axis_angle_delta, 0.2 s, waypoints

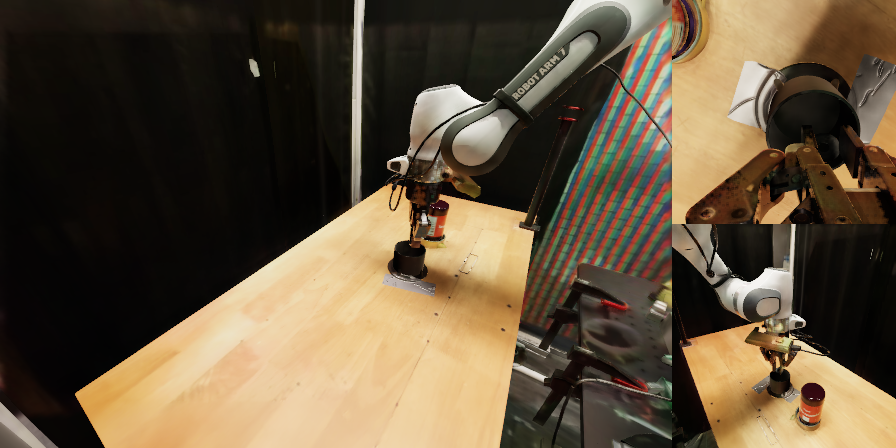R 568 86 97, 0 -1 -100, -57 82 -1, 25. Camera 350 660 472, 56 -67 -49, -77 -64 -1

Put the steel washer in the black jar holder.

position: 0.7 0.2 -0.6; rotation: 0.82 0.44 0.36 1.6; gripper: 0.0
